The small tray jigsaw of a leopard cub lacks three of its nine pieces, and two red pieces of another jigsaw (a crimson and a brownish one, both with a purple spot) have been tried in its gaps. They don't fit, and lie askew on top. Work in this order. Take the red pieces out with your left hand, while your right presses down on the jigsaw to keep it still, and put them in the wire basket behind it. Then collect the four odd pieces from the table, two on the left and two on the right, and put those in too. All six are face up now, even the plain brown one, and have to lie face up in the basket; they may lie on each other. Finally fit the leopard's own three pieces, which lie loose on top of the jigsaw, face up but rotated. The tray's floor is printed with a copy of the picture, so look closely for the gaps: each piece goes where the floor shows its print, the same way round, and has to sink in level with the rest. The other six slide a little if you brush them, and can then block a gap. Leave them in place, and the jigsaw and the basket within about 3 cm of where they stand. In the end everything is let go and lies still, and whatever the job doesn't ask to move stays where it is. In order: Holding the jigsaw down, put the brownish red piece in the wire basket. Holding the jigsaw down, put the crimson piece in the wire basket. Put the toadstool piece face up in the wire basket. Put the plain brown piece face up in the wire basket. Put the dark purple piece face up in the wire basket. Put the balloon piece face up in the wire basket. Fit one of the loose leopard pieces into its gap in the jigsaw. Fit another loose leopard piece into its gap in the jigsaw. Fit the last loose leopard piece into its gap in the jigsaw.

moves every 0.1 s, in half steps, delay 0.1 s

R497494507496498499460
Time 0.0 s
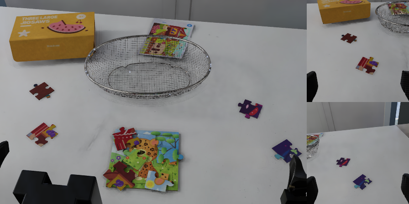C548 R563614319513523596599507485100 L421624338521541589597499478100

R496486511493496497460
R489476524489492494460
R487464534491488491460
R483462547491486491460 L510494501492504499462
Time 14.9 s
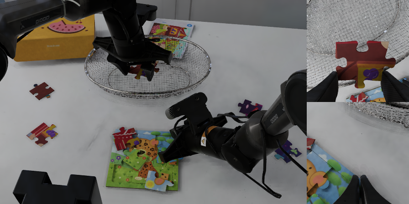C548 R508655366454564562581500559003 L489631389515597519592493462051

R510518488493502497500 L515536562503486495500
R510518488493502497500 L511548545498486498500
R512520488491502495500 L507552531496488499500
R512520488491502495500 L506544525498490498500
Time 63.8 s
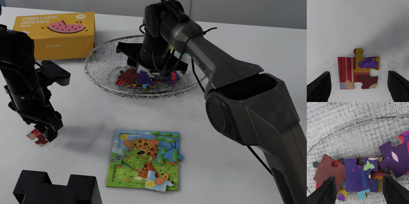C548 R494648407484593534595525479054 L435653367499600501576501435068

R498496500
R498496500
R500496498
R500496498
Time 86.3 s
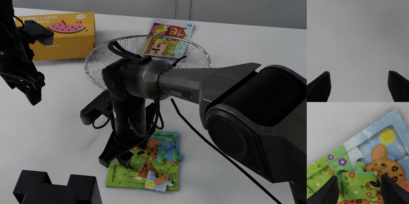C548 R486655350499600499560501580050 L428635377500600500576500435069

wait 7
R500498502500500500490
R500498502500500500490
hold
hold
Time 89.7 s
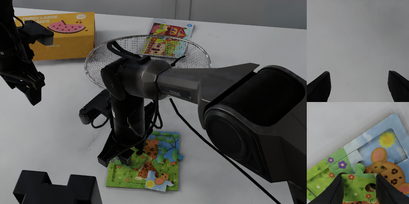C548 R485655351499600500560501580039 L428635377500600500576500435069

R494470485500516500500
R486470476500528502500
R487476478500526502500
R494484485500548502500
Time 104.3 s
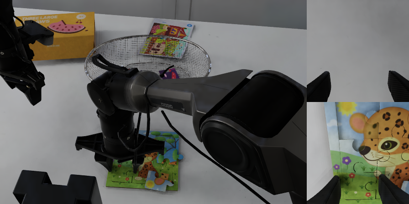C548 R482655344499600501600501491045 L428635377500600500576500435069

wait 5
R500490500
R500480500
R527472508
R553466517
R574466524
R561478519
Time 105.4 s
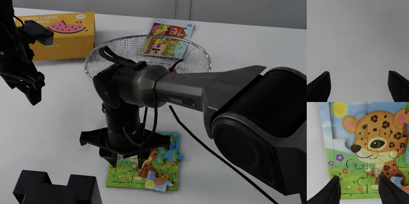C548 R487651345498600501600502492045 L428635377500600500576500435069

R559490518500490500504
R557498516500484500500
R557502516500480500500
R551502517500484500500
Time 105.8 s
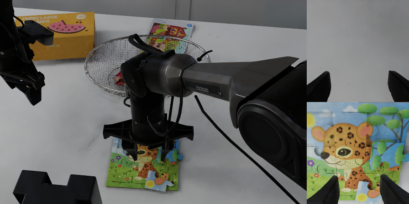C548 R498650347500600500600500498048 L428635377500600500576500435069

R539500517502486502500
R528500514502490502500
R516500512502456502500
R507500509504420501500
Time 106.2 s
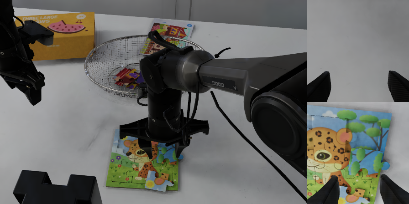C548 R503650348500600499600500506048 L428635377500600500576500435069

R501498508504394501500
R501498506504386501500
R501498506504384499500
R501498506504384499500
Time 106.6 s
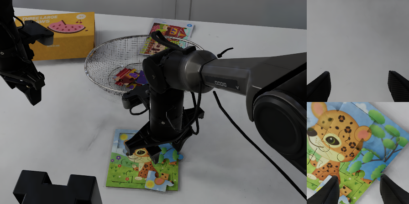C548 R503650348499600499581501558048 L428635377500600500576500435069

R501498508504384499500
R503498508504384499500
R510500511504418499500
R516502512504454499500
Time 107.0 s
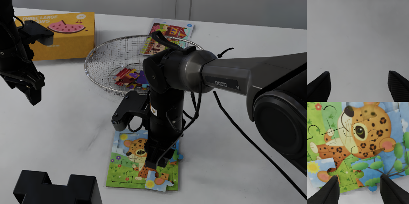C548 R502650348500600498530502595048 L428635377500600500576500435069

R518504514502480502500
R520504513502488502500
R518504512504492501500
R511506508504494501500
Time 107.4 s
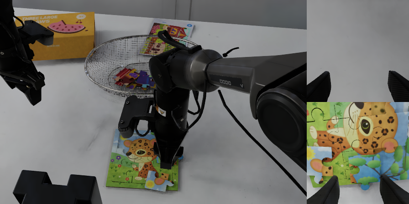C548 R505651349500600498515503599048 L428635377500600500576500435069

R505506507
R503504508
R503502508
R503502508
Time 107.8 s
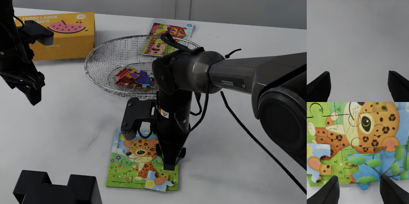C548 R506652349499600498513502599048 L428635377500600500576500435069

R503500508
R503500506
R503500506
R503500506
R503500506
R503500506
R503500506
R503500504
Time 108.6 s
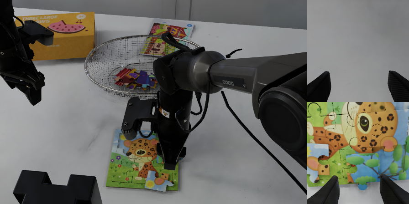C548 R506652349499600499513501599048 L428635377500600500576500435069

hold
hold
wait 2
R500508500
R502514502
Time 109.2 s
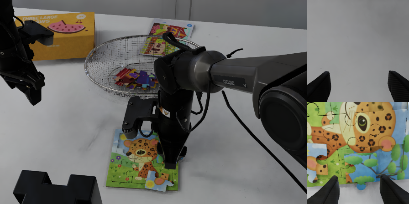C548 R506652350499600499513501599048 L428635377500600500576500435069

R502512502
R502514500
R502518498
R502520498
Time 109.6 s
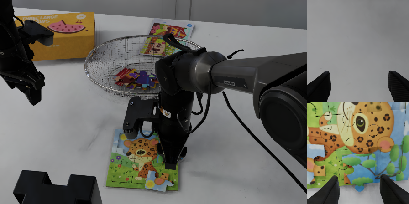C548 R506652350498600500513500599048 L428635377500600500576500435069

R502520498
R502518498
R501516496
R501514496
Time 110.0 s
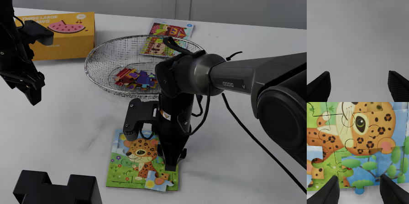C548 R506654350498600501513500599048 L428635377500600500576500435069

R501512496
R502512498
R502512498
R500510498
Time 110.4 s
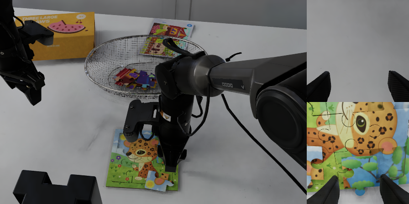C548 R506654350498600500513500599048 L428635377500600500576500435069

R500506498
R500506498
R500504498
R500504498
R500506498
R500506498
R500504498
R500504498
R500506498
R500506498
R500504498
R500504498
R500506498
R500504498
R500504498
R500506498
R500506498
R500504498
R500504498
R500506498
R500506498
R500504498
R500504498498500498493
R500506498498500498493
R500504498
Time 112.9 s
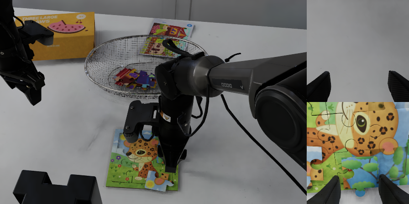C548 R506655350498600500513500599044 L428635377500600500576500435069

R500504498
R500504498
R500504498
R500506498
R500508498
R500508498
R498506500
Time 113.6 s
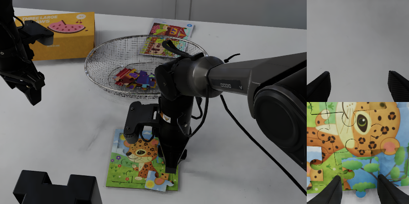C548 R506655350499600499513501599042 L428635377500600500576500435069

R498504500
R498504500
R498504500
R498504500
R498504500
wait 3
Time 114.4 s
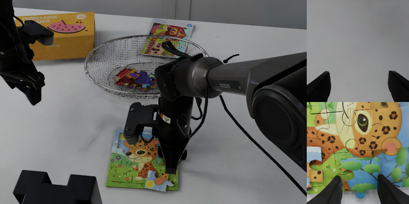C548 R506656350499600499513501599042 L428635377500600500576500435069

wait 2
R500500498500500500495
R500498498500500500495
R500498500500500500492
R500498500500500500495
R500498498500500500495
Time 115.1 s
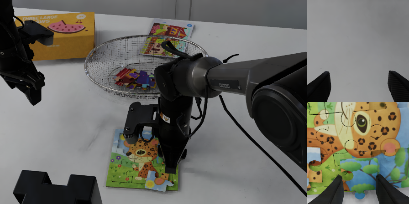C548 R506656350499600499513501599039 L428635377500600500576500435069

R500498500500500500506
R500488500
R500478500
R500472500
R500468500
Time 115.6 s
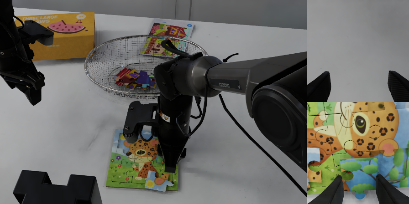C548 R506655350499600499513501599039 L428635377500600500576500435069

R494466513500514502500
R487468524502528502500
R489474522502528502500
R495486509498558502500
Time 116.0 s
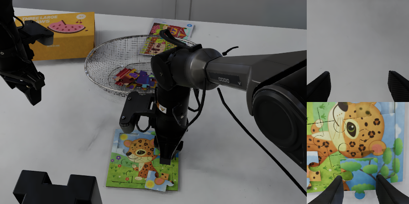C548 R504651354498600501523500597039 L428635377500600500576500435069

R502496500496588501500
R504496497496616503500
R502496498498626502500
R502496498498626502500
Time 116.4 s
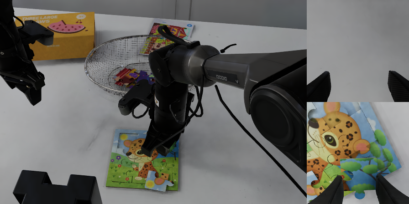C548 R504651354498600500563501577039 L428635377500600500576500435069

R502496498498626502500
R497498505498596502500
R492500511498562502500
R490500516498536502500
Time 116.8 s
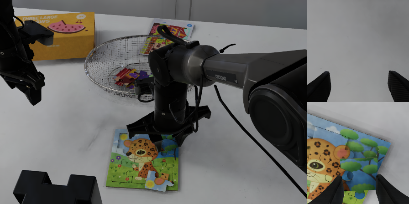C548 R504651355499600501597501525039 L428635377500600500576500435069

R492500513498524502500
R493504507498528500500
R495508505498536502500
R496506501498532502500
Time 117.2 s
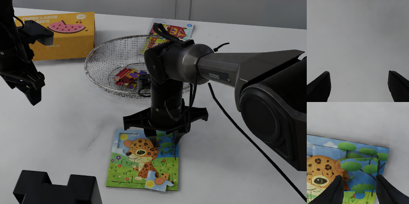C548 R503653358499600501600501510039 L428635377500600500576500435069

R498504500498526502500
R496502501500522502500
R496500501500516502500
R496498501500510502500
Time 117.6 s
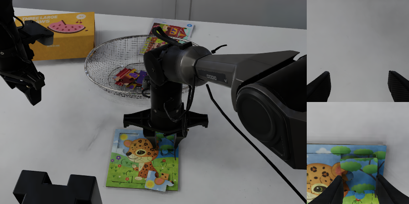C548 R503654357500600500600500496039 L428635377500600500576500435069

R496496501
R496496501
R496496501
R496496501
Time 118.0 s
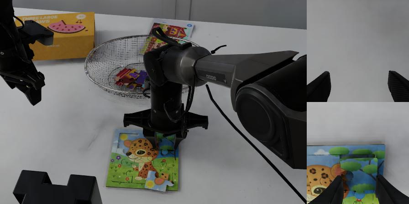C548 R503654357500600500600500493039 L428635377500600500576500435069

R496496501
R496496501
R496496501
R496496501
R498496500
R498496500
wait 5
R498500502
R496504503500504500500
R496504503
R498506502
R500508500
R500510500
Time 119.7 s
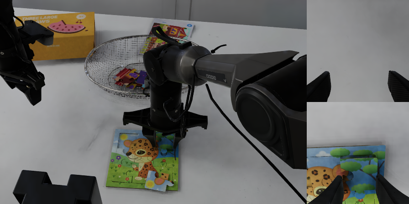C548 R503654358500600501600501491039 L428635377500600500576500435069

R500510500
R502510500
R502510498
R502508498
R502508498
R502508498
R502508498
R502510498
R502508498
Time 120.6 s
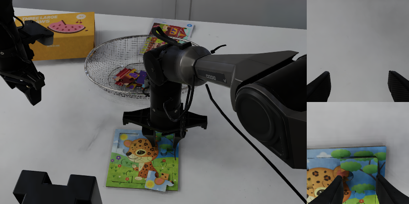C548 R503654358499600501600501491039 L428635377500600500576500435069

R502506500
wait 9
R500500500500498500500
hold
hold
hold
hold
hold
hold
hold
R500502498
hold
hold
hold
hold
hold
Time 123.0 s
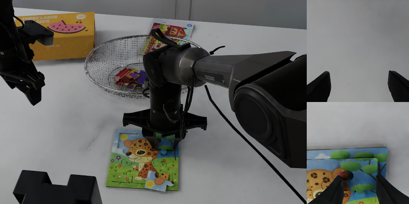C548 R503655358500600501600500491039 L428635377500600500576500435069

hold
hold
R502502498500498500500
hold
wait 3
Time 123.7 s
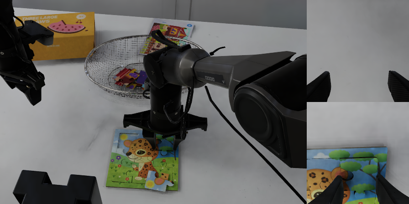C548 R503656358500600501600500492039 L428635377500600500576500435069

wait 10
R500498500
R500496502
R498498502
R498498500
hold
hold
hold
hold
hold
R500496502
hold
hold
R498498502
R496496503
R498498502
R498498502
R499496504
R498496502
R498498502
R498498502
R498498502
R498498502
hold
R498498502
R498498502
R498496502
R498498502
R498498502
R499498504
R499498504
R498496502
R498498502
R498498502
R499496504
R498498502
hold
R498498502
R498496502
R498496502
R498496502
R498496502
R498498502
hold
hold
hold
hold
hold
hold
hold
R500498502500502500514
R500498502500502500506
hold
hold
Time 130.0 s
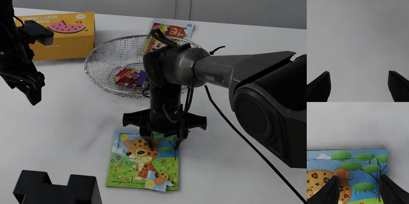C548 R503655358499600501600501492047 L428635377500600500576500435069

hold
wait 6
R500490498
R500480498
R498472472
